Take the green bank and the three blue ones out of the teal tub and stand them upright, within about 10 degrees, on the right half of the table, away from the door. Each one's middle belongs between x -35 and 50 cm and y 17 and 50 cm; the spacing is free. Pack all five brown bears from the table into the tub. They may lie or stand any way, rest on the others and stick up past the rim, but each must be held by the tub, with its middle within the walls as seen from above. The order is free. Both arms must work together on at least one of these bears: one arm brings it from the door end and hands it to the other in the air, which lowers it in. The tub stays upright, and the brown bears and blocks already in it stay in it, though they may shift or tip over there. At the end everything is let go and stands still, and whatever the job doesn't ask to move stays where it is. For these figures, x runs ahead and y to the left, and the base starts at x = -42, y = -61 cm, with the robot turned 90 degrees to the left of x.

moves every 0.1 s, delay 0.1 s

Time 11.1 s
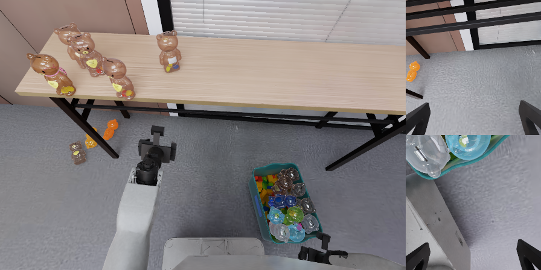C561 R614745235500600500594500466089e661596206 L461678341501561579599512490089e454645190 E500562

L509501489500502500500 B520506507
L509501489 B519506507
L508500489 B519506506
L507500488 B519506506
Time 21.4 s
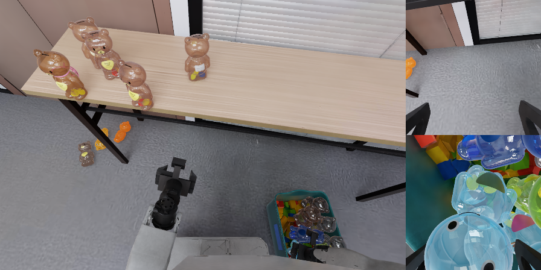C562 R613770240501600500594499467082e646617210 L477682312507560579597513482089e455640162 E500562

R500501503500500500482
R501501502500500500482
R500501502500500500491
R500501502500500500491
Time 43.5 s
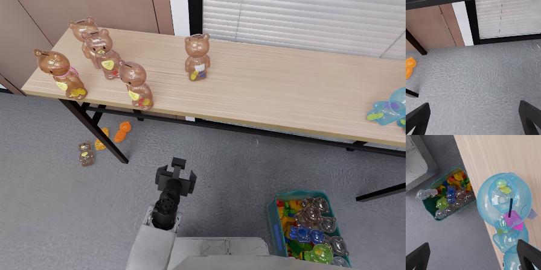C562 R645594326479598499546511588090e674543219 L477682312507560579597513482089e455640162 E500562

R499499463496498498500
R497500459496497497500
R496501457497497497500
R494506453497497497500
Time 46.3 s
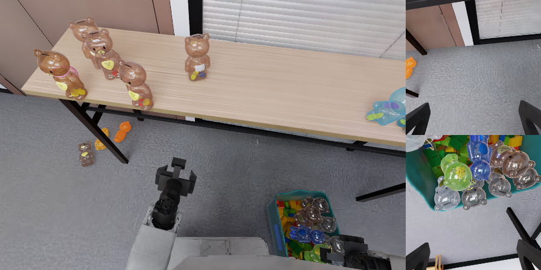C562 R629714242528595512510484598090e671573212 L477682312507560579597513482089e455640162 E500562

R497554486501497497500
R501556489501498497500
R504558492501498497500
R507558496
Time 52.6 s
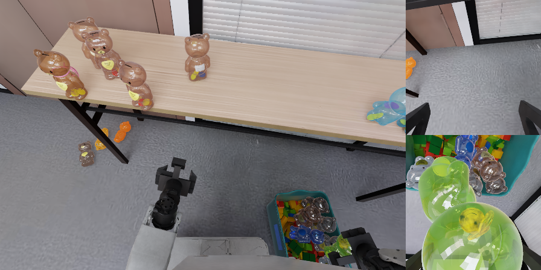C562 R629696253525594525469483594079e673558211 L477682312507560579597513482089e455640162 E500562

R487434532502490499490
R486434531502490499490
R486434530501490499490
R486435529501490500490e498459494
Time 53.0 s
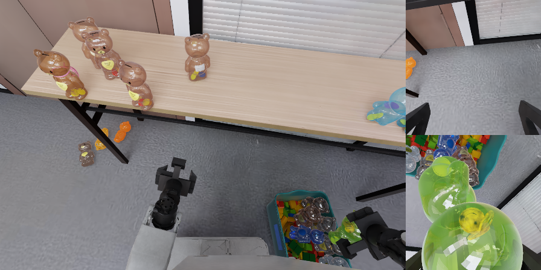C562 R621670265521593529456483588079e674543207 L477682312507560579597513482089e455640162 E500562

R486434530502490500490e496460494
R485435525501490499490
R485439516498491498490
R485437526500490499490
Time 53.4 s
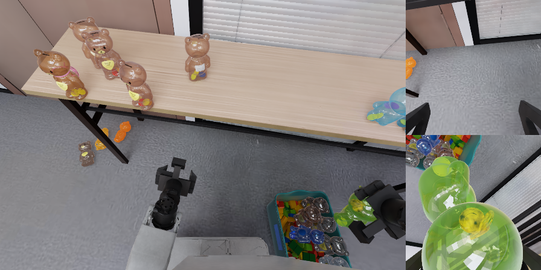C562 R614644276516593532443482581079e673530205 L477682312507560579597513482089e455640162 E500562

R486434537503489499490
R487438536502490499490
R491446541502490499490
R493450548502490500490
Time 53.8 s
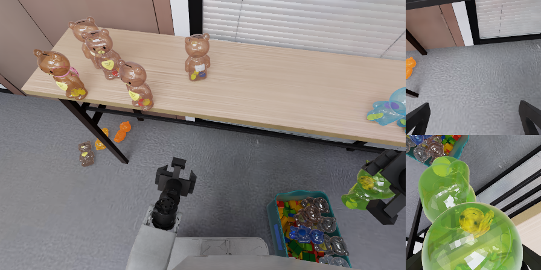C562 R607620289512593534431483570079e672525203 L477682312507560579597513482089e455640162 E500562

R498462552502491500490
R501471555502491501490e505530527
R504482553501493501490
R508491551500494501490
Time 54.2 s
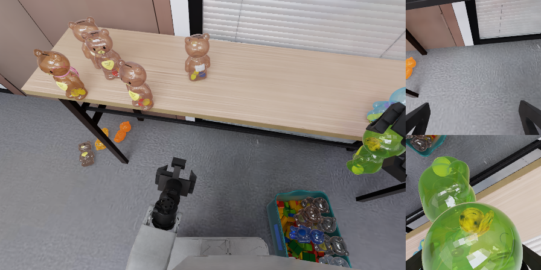C562 R606604310507592537422482560079e674534210 L477682312507560579597513482089e455640162 E500562

R509499550500494501490
R511502551500495501490
R513505551501495500490
R514509551501496500490
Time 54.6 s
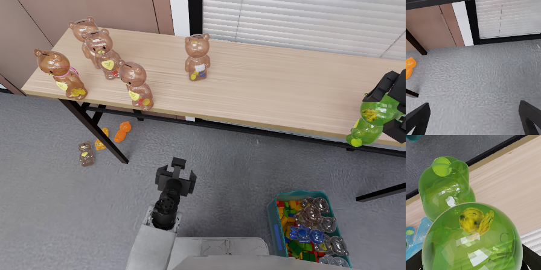C562 R610604329503593537417482553079e674550222 L477682312507560579597513482089e455640162 E500562

R512516542500497501490
R509520535501498501490
R506523519
R502524508
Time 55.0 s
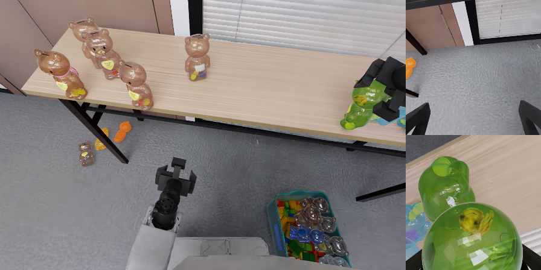C562 R614610345502593537415482549079e671563232 L477682312507560579597513482089e455640162 E500562

R502518501
R502513500
R503508500
R502505500
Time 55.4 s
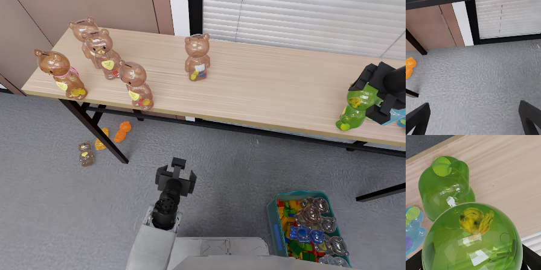C562 R614615346501592538414482548079e670565233 L477682312507560579597513482089e455640162 E500562

R502504500
R502504500
R502504500
R502504499
R502504499
R502504499
R502504499
R501503499499500500514
R501503499499500500512
R501502499499500500509
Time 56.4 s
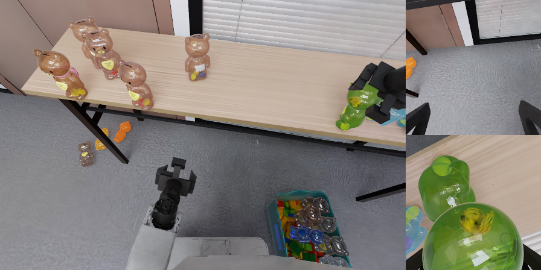C562 R615615346502592538414481548085e670565233 L477682312507560579597513482089e455640162 E500562

hold
R499498501
hold
R499497500
R500495499
R501493497
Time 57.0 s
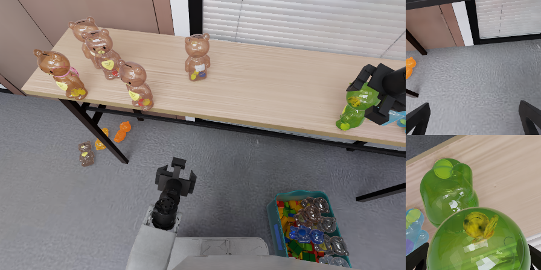C562 R615616346501593538415482549089e670565233 L477682312507560579597513482089e455640162 E500562

R501491497
R501489496
R502488495
R501483494
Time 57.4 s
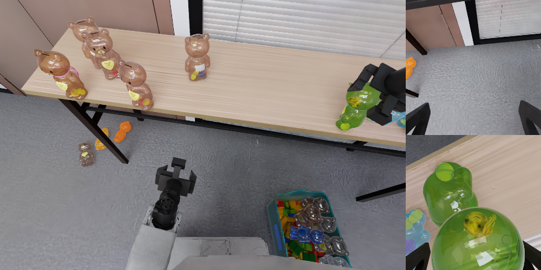C562 R614614344501593537415482549089e671564232 L477682312507560579597513482089e455640162 E500562

R502478493
R502469491
R503465488
R504468480501505499500
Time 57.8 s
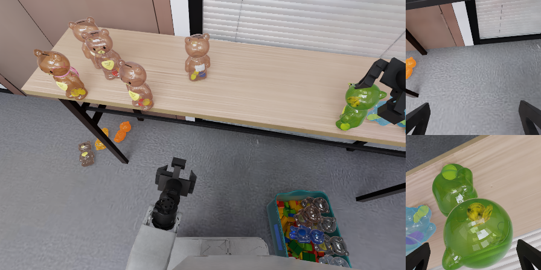C562 R613606340500593536415482549089e672558229 L477682312507560579597513482089e455640162 E500562

R505473472501509499500
R506483465500512499500
R508491463500514499500
R508497462499515499500
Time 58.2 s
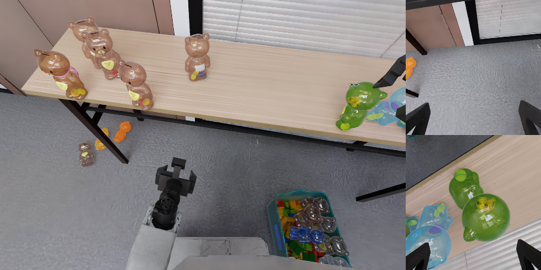C562 R614597329505593536422481560089e674546220 L477682312507560579597513482089e455640162 E500562

R508499460499515500500
R507501459499516500500
R509503457499517499500
R508507456499518499500
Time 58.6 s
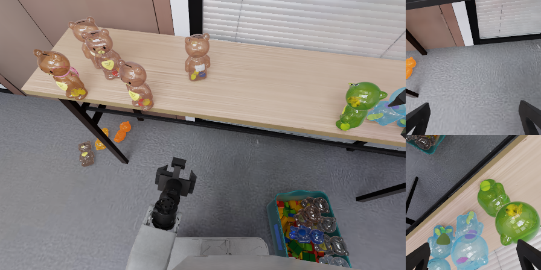C562 R617598313512594532438482576089e673531209 L477682312507560579597513482089e455640162 E500562

R508510454500518500500
R509522450500519500500
R511532446499521499500
R509545451498519500500
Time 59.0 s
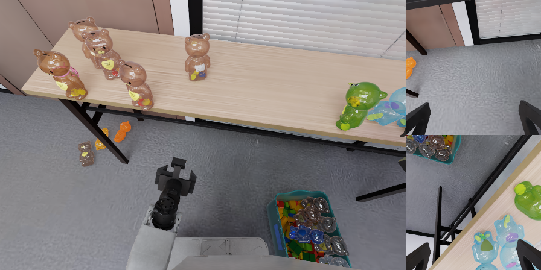C562 R620606294520594527461482590089e671520198 L477682312507560579597513482089e455640162 E500562

R507554459499515500500
R505564467498510500500e504508515
R503568474498507501500e508520523
R503574480499505501500
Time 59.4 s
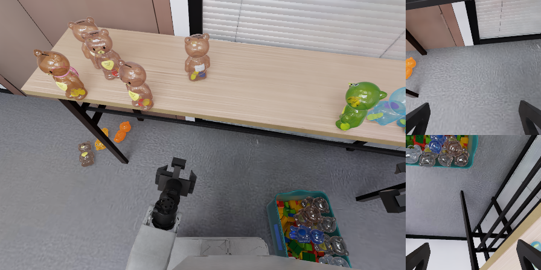C562 R623626279525594523480481596089e670519196 L477682312507560579597513482089e455640162 E500562

R503577476496505501500
R500569484498504501500
R500565488500504501500
R501566486499504501500
